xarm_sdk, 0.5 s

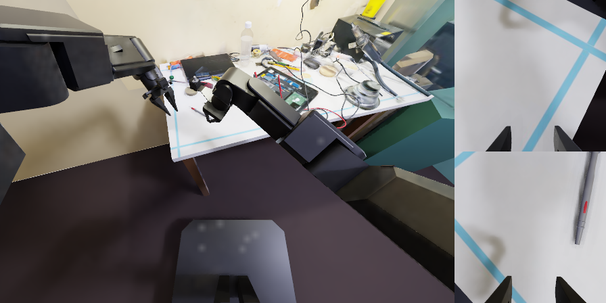R 586 86 84, 19 39 -90, 90 -44 0, 29. L 627 239 76, -41 -43 -81, -73 68 1, 29. Base. Camera 220 26 470, 50 1 -86, 0 -100 -1
right.set_servo_cartesian([586.3, 85.8, 84.0, -180.0, -25.9, 64.0])
right.set_gripper_position(246)
left.set_servo_cartesian([627.1, 239.0, 75.9, 179.4, -36.3, -132.6])
left.set_gripper_position(249)
base.move(0.0, 0.0, 0.0)

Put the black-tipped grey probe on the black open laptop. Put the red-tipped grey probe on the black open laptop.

right.set_servo_cartesian([586.4, 85.7, 83.8, -180.0, -25.9, 63.9])
right.set_gripper_position(249)
left.set_servo_cartesian([626.9, 238.7, 75.9, 179.4, -36.3, -132.6])
left.set_gripper_position(252)
base.move(18.5, -16.3, 1.1)
